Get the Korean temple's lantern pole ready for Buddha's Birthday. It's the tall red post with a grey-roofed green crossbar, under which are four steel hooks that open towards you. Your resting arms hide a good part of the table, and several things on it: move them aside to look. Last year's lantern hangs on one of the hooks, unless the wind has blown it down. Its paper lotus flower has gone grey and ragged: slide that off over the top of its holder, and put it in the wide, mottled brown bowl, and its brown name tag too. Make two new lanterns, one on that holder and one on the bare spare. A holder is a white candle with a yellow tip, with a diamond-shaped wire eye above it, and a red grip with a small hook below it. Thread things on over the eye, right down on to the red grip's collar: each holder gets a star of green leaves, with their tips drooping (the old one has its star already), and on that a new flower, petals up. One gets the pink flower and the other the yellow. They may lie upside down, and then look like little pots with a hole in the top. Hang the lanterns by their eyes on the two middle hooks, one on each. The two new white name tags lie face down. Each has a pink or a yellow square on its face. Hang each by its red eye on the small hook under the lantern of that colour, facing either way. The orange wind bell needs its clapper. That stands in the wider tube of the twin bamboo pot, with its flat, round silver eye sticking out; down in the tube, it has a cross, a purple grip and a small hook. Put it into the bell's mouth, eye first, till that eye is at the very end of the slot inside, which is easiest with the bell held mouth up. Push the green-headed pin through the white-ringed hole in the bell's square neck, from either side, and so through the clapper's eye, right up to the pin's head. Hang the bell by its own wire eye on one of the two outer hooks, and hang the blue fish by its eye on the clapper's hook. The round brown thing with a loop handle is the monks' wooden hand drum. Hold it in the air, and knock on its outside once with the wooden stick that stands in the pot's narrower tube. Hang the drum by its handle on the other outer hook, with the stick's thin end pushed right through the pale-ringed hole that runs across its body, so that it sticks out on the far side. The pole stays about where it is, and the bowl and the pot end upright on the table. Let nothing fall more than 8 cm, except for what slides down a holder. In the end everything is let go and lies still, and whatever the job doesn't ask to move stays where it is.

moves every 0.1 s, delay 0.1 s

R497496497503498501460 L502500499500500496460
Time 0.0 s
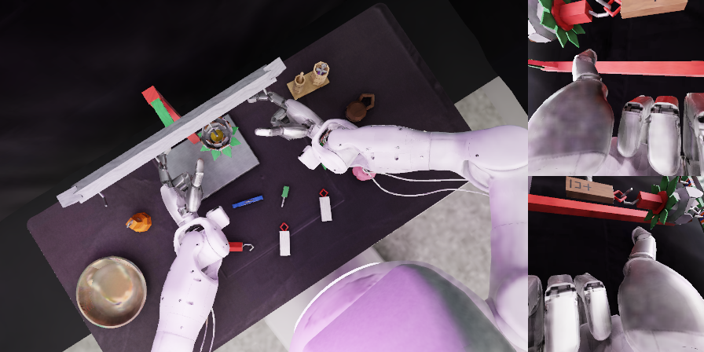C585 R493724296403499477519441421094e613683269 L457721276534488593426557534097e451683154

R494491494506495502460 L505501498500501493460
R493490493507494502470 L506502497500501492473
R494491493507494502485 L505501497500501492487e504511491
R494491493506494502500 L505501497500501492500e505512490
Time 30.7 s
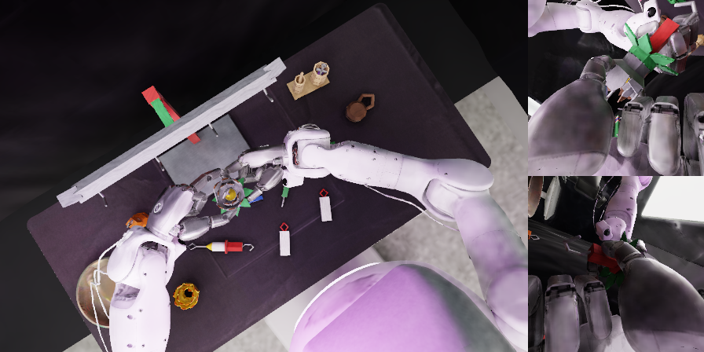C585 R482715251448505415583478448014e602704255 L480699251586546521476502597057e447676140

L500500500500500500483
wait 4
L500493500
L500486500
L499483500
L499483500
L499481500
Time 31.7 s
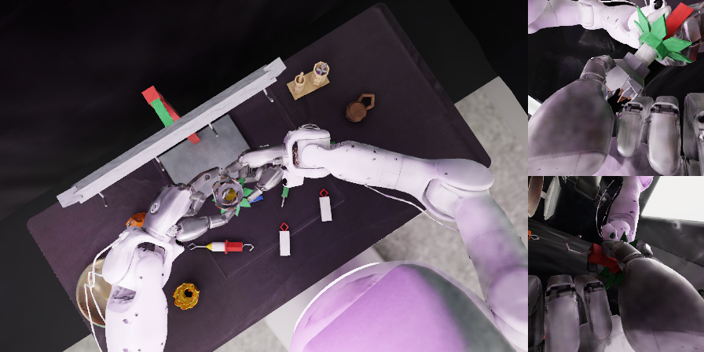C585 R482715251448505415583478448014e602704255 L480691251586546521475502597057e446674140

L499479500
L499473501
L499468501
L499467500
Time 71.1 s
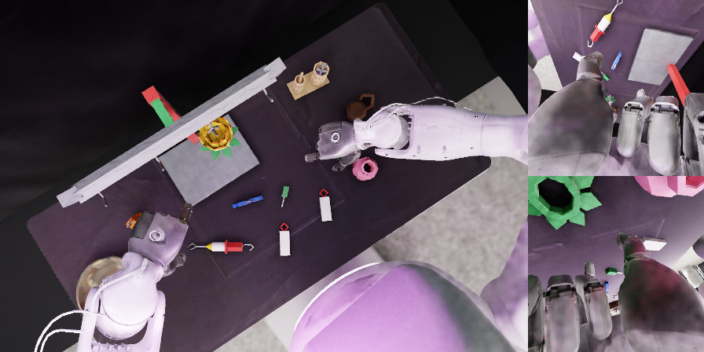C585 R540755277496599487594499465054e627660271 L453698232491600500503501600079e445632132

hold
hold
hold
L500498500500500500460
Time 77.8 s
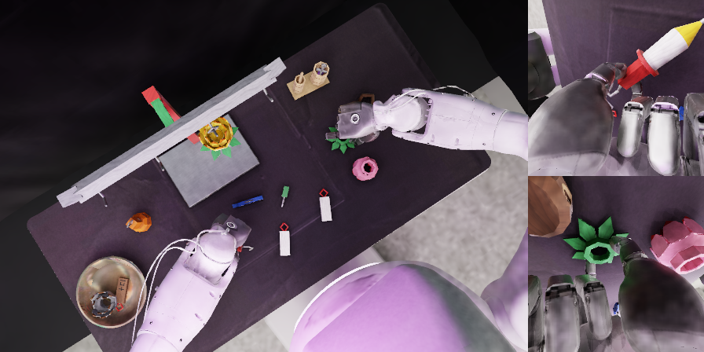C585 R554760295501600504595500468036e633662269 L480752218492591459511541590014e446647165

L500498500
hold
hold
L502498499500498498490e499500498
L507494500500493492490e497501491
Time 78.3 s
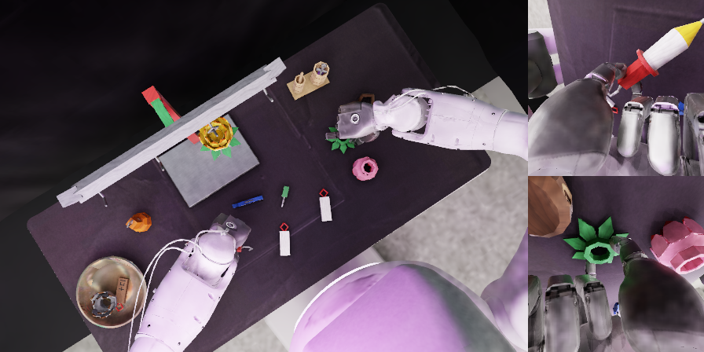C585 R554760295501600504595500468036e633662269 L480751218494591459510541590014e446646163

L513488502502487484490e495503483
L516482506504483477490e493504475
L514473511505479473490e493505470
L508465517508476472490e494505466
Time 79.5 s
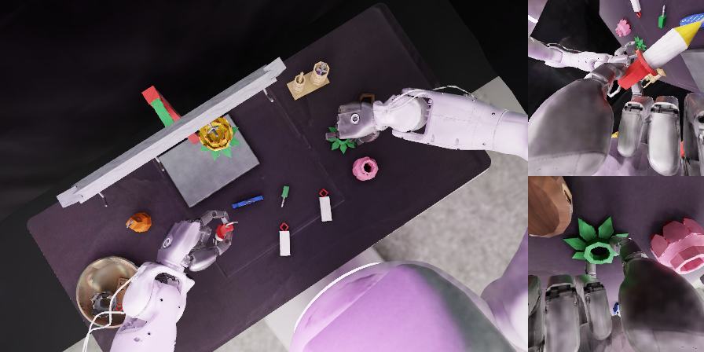C585 R554760295501600504595500468036e633662269 L479716234579558520463519591014e443650133

hold
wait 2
Le500500500
L502499501500499498490e500501501
L504498503499498495490e500503502
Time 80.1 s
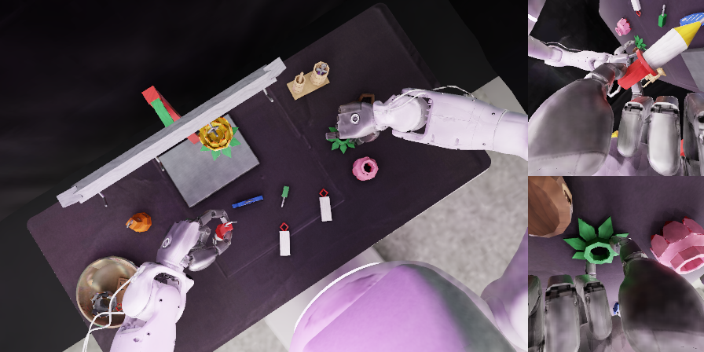C585 R554760295501600504595500468036e633662269 L479716234579557520463520591014e443650134

L506497505499497493490e500504503
L507496506498496491490e500504503
L509495508497495489490e500506504
L511495509497495488490e500507504
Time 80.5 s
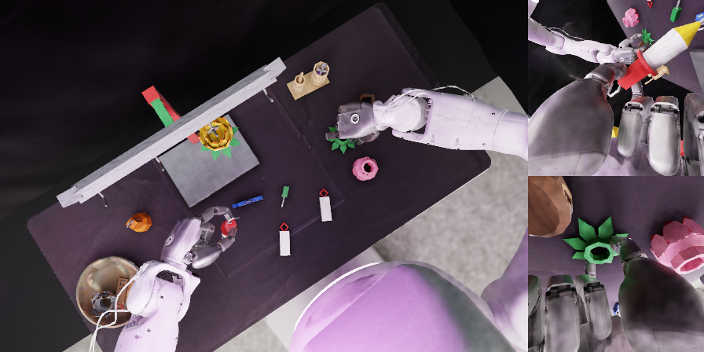C585 R554760295501600504595500468036e633662269 L483714237585547524460528588014e443652135

L511494509496494486490e500508505
L511493510495493483490e500509505
L512493511495493482490e500510505
L512493511495493481490e501511505
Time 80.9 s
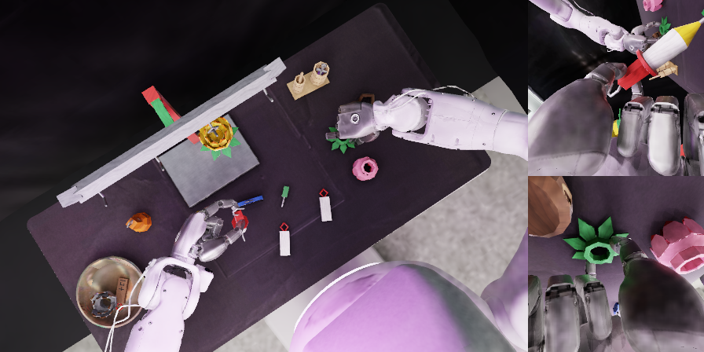C585 R554760295501600504595500468036e633662269 L488711242592526531461543581014e443656137

L511493511494493479490e501512505
L511494511492492477490e501513505
L510494512492492476490e502514504
L509494512492492475490e502515504
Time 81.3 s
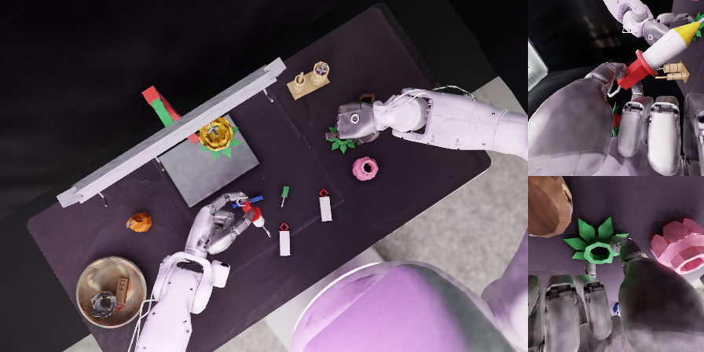C585 R554760295501600504595500468036e633662269 L493707247591497541470564571014e444662139

L508495511490492474490e503515503
L507496510490493474490e503516503
L505497510490493473490e504517503
L504499510490493471490e505518502
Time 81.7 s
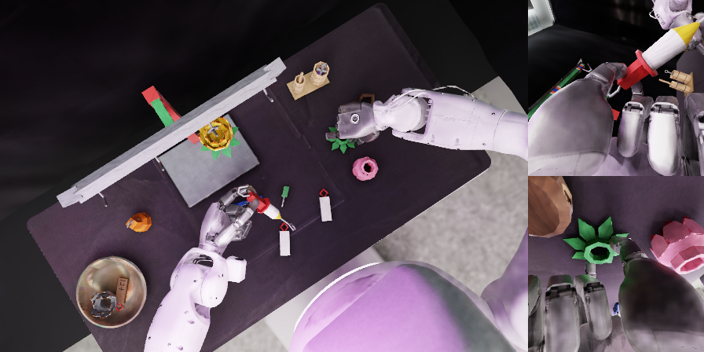C585 R554760295501600504595500468036e633662269 L495704252578469554493582557014e445669140

L504500509490493471490e505518502
L502501508489493471490e506518500
L501503508489493471490e507518499
L500505507490494471490e507518499
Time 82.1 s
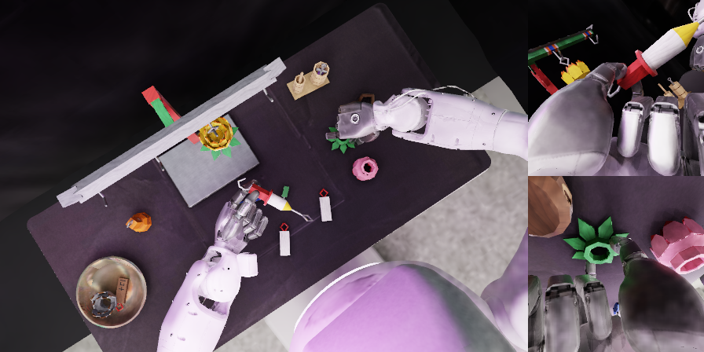C585 R554760295501600504595500468036e633662269 L496704256552448568526585545014e448677140

L500505505490494470490e508517498
L499506504490494471490e508517497
L498507504491494472490e509517497
L497508503491494472490e509516496
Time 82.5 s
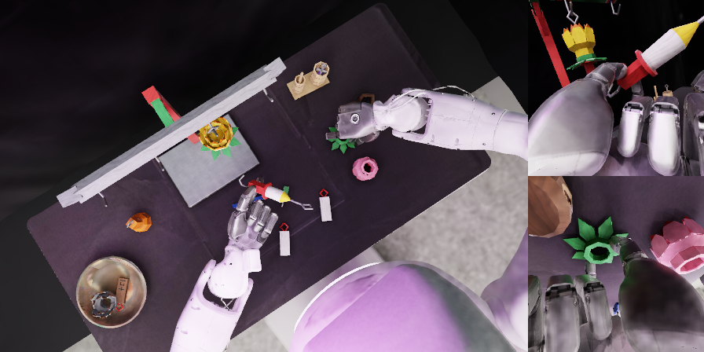C585 R554760295501600504595500468036e633662269 L494706259519442579559572538014e451684139

L497509502492495472490e509515496
L497510501493495473490e509514496
L497510500493495475490e509514495
L497510500494495476490e509513495
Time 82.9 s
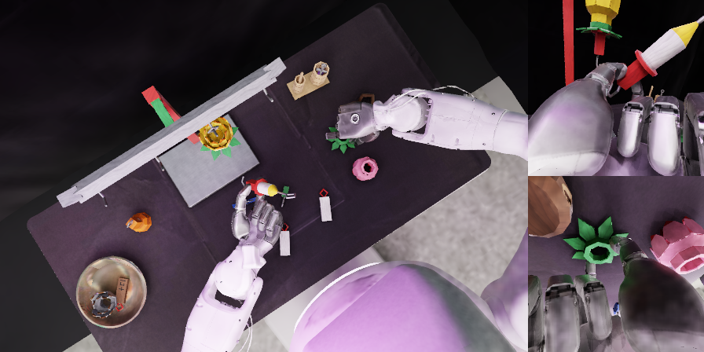C585 R554760295501600504595500468036e633662269 L492709259490450586581546537014e455690137

L497511500494495478490e509511495
L496510499495496480490e508510495
L497509498496496481490e508509494
L497509498496496483490e507508495
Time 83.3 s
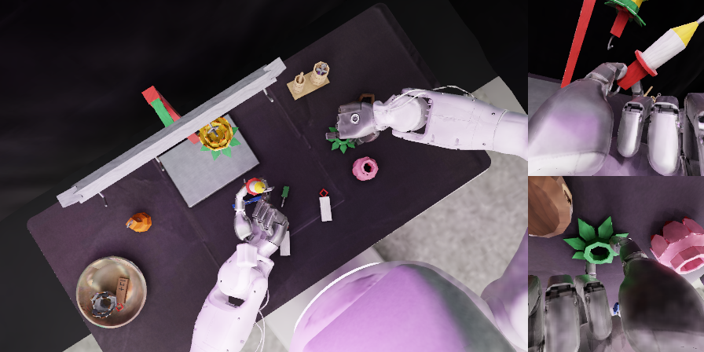C585 R554760295501600504595500468036e633662269 L489714259468465588589519541014e459695135

L498508498496497486490e506506496
L498506498497497488490e505505496
L499505499498498490490e504504497
L499504499499498494490e503503498
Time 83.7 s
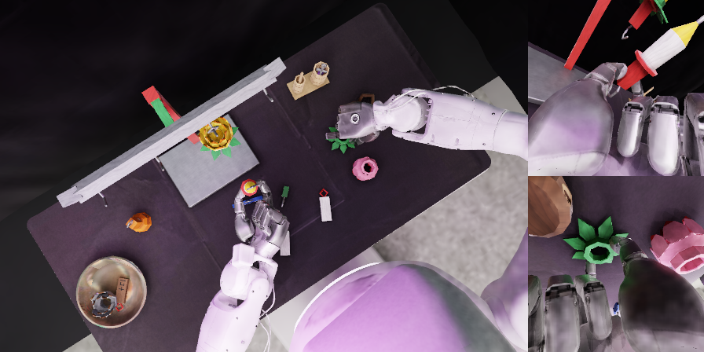C585 R554760295501600504595500468036e633662269 L488717258459474588590506543014e461697133

L500502499499499497490e502502499
Le501501500
hold
hold
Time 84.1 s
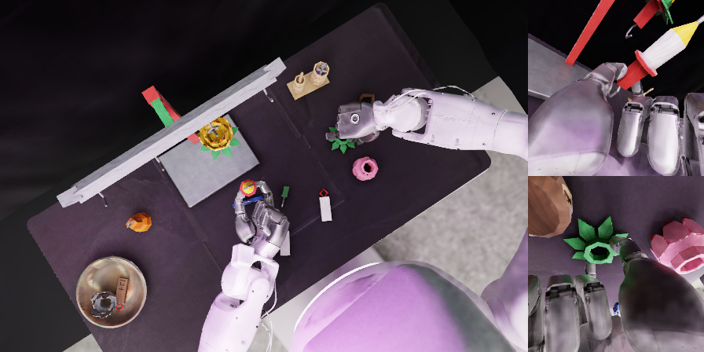C585 R554760295502600504595500468036e634661268 L488717258458476587590504544014e461698133

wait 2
R500491500
R500483500
R500480501
R500480501
R500488500
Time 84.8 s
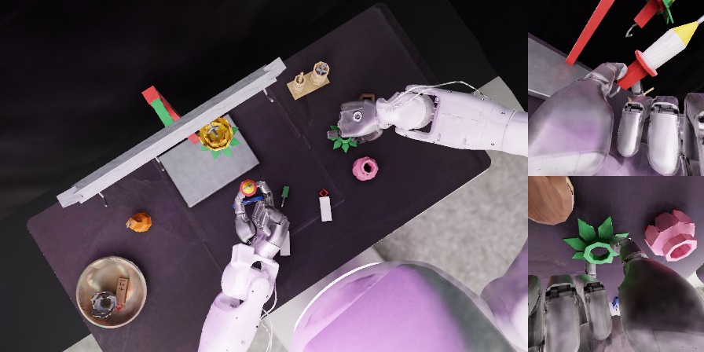C585 R555752295502600504595500468036e636660267 L488717258458476587590504544014e461698133

R500497500
hold
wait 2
R482484498500497503490e495497503
R442441489501489511490e487489508
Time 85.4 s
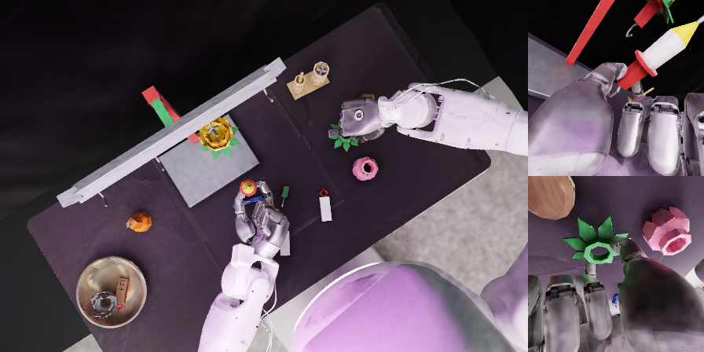C585 R552749294500600504595501470036e635657268 L488717258458476587590504544014e461698133

R408393471502480519490e479478511
R405364447504472521490e475468511
R450420463503483511490e485480506
R467429456504483509490e487479503
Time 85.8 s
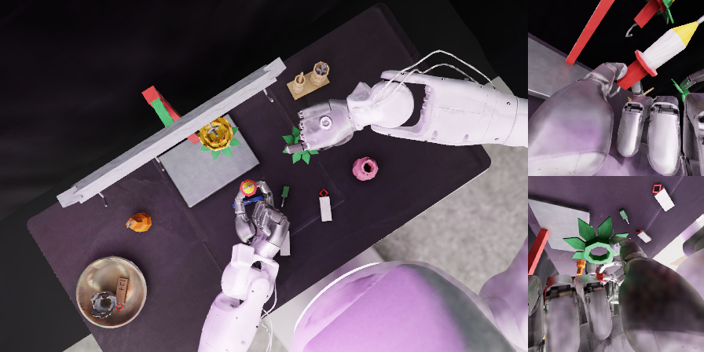C585 R519706279474597503597526500036e627648271 L488717258458476587590504544014e461698133

R466407434506476511490e484471502
R481434448506482507490e488478501
R495478481503493502490e496492500
R499497497
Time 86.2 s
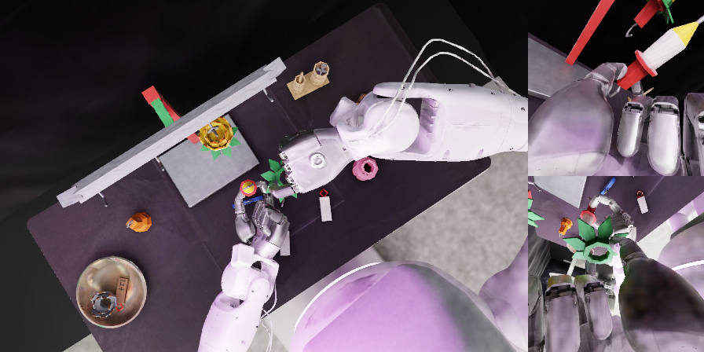C585 R509679260464593502590535525035e623640272 L488717258458476587590504544014e461698133

hold
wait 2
R495499498499501498490e494496501
R483497494497504494490e478483502
R471496491497508488490e460468501
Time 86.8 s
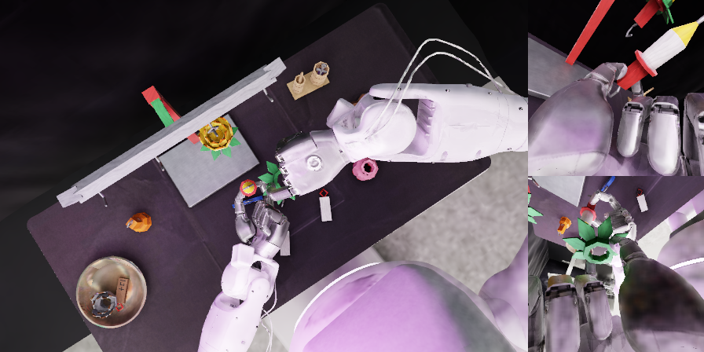C585 R506679258468595501592531522035e617635271 L488717258458476587590504544014e461698133

R467497490499511483490e449458495
R470498492503512483490e449455487
R477499496505511485490e458461482
R487499499504507491490e473476486
